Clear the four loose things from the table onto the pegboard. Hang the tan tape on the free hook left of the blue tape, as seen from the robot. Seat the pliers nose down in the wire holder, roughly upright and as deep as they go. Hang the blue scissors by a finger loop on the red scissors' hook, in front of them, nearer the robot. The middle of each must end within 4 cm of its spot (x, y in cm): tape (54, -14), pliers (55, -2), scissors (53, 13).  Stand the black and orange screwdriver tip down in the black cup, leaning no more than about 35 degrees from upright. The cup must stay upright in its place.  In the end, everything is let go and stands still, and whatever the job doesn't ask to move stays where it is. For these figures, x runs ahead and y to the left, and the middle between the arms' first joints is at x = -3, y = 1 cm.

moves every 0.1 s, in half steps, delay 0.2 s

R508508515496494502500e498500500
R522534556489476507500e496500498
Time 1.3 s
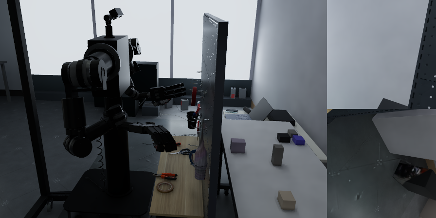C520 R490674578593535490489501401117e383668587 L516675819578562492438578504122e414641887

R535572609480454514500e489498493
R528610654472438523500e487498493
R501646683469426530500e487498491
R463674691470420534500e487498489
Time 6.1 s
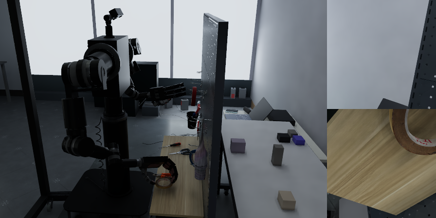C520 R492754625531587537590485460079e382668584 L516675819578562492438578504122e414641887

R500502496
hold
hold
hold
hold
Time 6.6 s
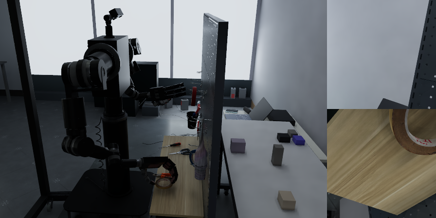C520 R492754625531587537590485459079e382668584 L516675819578562492438578504122e414641887

hold
R502498504500498500500e504500496
R511494511494490499500e509502493
R523488522486482500500e515502492
R530482531480476498500e523502487
R534474536473468497500e528502485
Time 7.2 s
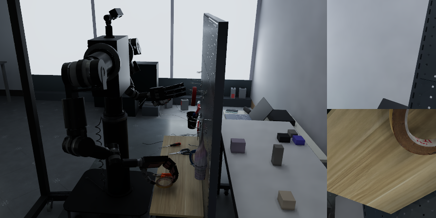C520 R494753627529589535592484465079e383668583 L516675819578562492438578504122e414641887

R539468540467462496500e532502482
R541462540463460492500e538502480
R539460540461456490500e540502479
R537456538458454489500e542500479
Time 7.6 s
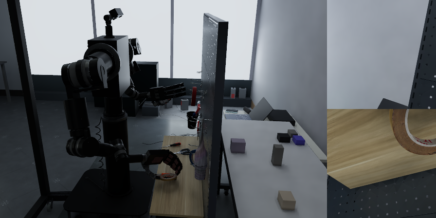C520 R501747635524595520597476496079e390669580 L516675819578562492438578504122e414641887

R534454532454454485500e540498481
R529456529456456487500e542498479
R525456521456456485500e540496479
R520458516458460485500e536494480
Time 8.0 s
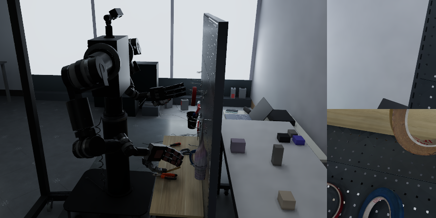C520 R508738643530595497588474539079e398669575 L516675819578562492438578504122e414641887

R517462510460464486500e534494482
R515468506466470488500e530494484
R510474503475476491500e524494485
R506480501479482492500e517496490
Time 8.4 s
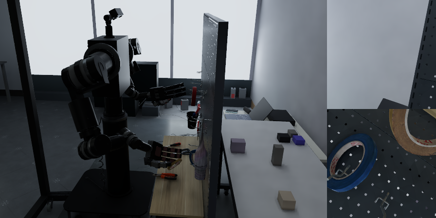C520 R512730647544587478569483570079e406668571 L516675819578562492438578504122e414641887

R504488500489490495500e509498495
R502496500e504500498
hold
hold
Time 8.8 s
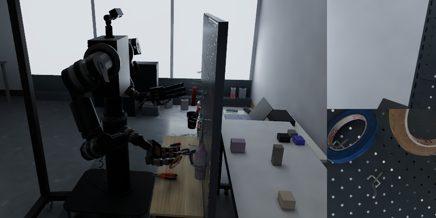C520 R513726647551582473559490580079e409667569 L516675819578562492438578504122e414641887

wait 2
R502498504498498500500e503502506
R508490515492494501500e517500508
R515480526486488500500e539498510
R522470536480480498500e554496512
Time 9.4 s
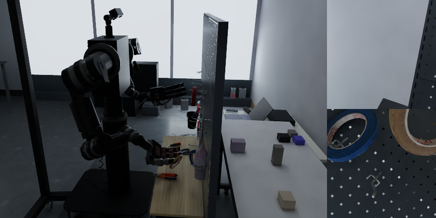C520 R514726648551581472558492581079e411667570 L516675819578562492438578504122e414641887

R524462537473476497500e566494517
R526454535469474495500e574488518
R529448529467472494500e578484517
R529446521465474494500e577480519
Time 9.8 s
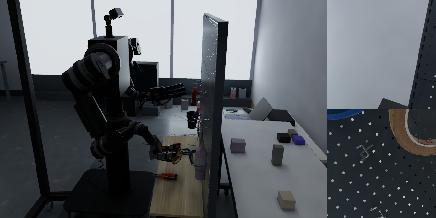C520 R518720654556575466545507589079e423666573 L516675819578562492438578504122e414641887

R528444513467478492500e575476520
R523446507469480491500e566476517
R520454500471484493500e556478516
R516464498477488495500e542482513
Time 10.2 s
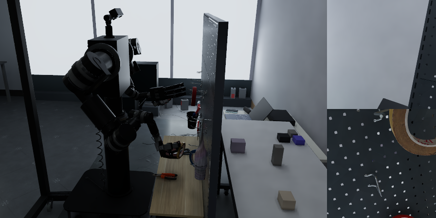C520 R523709658567562459528530591079e439662577 L516675819578562492438578504122e414641887

R510476501487492495500e525488507
R504490502e508496501
hold
hold
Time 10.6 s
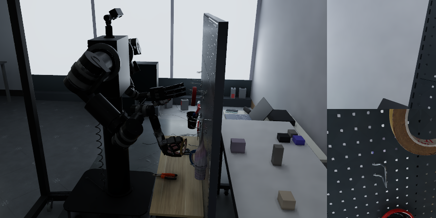C520 R526702658572554456523542588079e446658579 L516675819578562492438578504122e414641887

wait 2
R502500498499498494500
R501500494496494486500
R509504495497496492500e467520510
R522506496e471520527
R524508497
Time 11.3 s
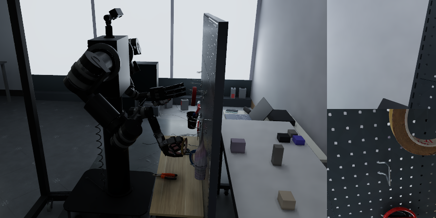C520 R527702657577548458522542588079e445659578 L516675819578562492438578504122e414641887

R524508497
R524508497e487510524
R524510497e478514533
R520514498
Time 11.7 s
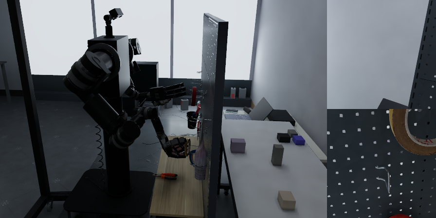C520 R532703656577548458522542588079e443661581 L516675819578562492438578504122e414641887

R522512496
R524512495e492506521
R522512496e489508525
R510510499
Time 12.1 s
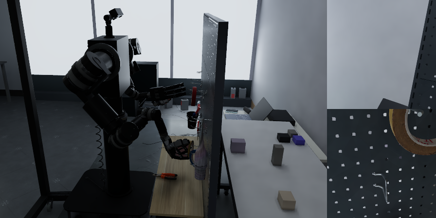C520 R537706656577548458522542588079e441662586 L516675819578562492438578504122e414641887

R512508499
R516510496
R512508497e494504515
R504504500500500500519e488506515
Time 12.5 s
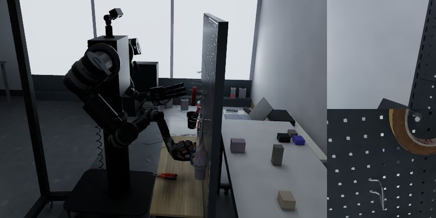C520 R541708655576549457523542588079e440663589 L516675819578562492438578504122e414641887

R498504500500502500519
R500500496500500500525
R498496496500500500520
R498496496500500500506
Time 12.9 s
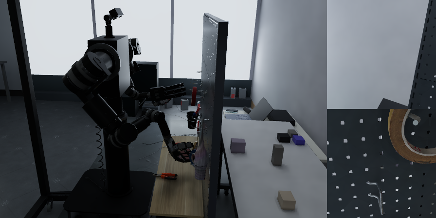C520 R542709655576548457523542588104e439663591 L516675819578562492438578504122e414641887

R500498498
R496492496
R490486499
R486484502
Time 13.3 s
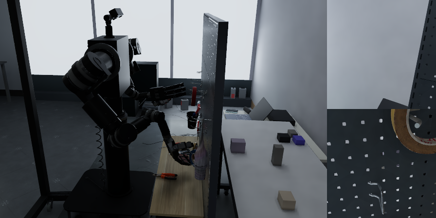C520 R541708654576548457523542588117e439663590 L516675819578562492438578504122e414641887

R486482502
R484480502
R484480502
R490488501
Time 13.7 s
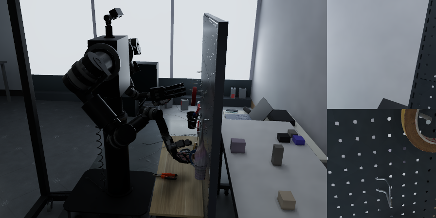C520 R538704654576548457523542588117e438664589 L516675819578562492438578504122e414641887

R496496500
hold
hold
hold
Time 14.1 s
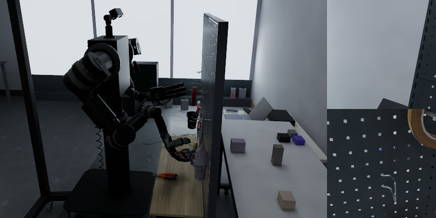C520 R537702654577548458523542588117e436665589 L516675819578562492438578504122e414641887

R488516501507504505500e488504503
R452558503521512522500e458516507
R406604505539522542500e423524513
R368630507555532556500e391528516
R344632506562542563500e371524517
R333620501564552565500e363514518
